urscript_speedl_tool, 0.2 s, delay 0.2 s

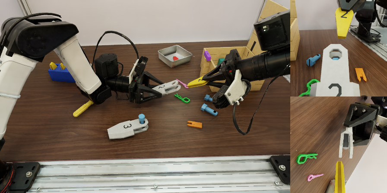R 167 307 415, -70 57 44, -56 -81 16, 10. L 34 382 465, 96 2 -26, -26 -3 -96, 49. Camera 454, -2 66 75, 100 3 0

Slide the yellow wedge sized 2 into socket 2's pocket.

speedl(in_tool([0.000, 0.002, 0.003, -0.02, -0.01, 0.00]), a=5) # right
rq_move(255) # right
speedl(in_tool([-0.001, -0.001, -0.001, 0.01, -0.02, -0.01]), a=5) # left
rq_move(239) # left
